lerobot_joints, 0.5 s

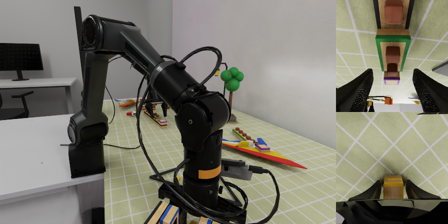R joints -61 114 -75 3 55 -107, 174 -622 14, 0 0 -100, 68 -73 0, 48. L joints -30 111 -70 -38 41 -102, 308 -2 42, 4 -50 -87, 100 8 0, 60. Camera 32 -842 319, 35 89 -28, 93 -36 1
{"right_j1.pos": -61.5, "right_j2.pos": 114.1, "right_j3.pos": -75.0, "right_j4.pos": 3.3, "right_j5.pos": 55.4, "right_j6.pos": -107.0, "right_grip.pos": 48, "left_j1.pos": -30.0, "left_j2.pos": 110.5, "left_j3.pos": -70.3, "left_j4.pos": -37.8, "left_j5.pos": 41.2, "left_j6.pos": -101.6, "left_grip.pos": 60}

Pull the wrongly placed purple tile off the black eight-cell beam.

{"right_j1.pos": -61.5, "right_j2.pos": 114.1, "right_j3.pos": -75.0, "right_j4.pos": 3.3, "right_j5.pos": 55.4, "right_j6.pos": -107.0, "right_grip.pos": 48, "left_j1.pos": -31.3, "left_j2.pos": 113.2, "left_j3.pos": -70.7, "left_j4.pos": -39.6, "left_j5.pos": 38.7, "left_j6.pos": -100.2, "left_grip.pos": 61}
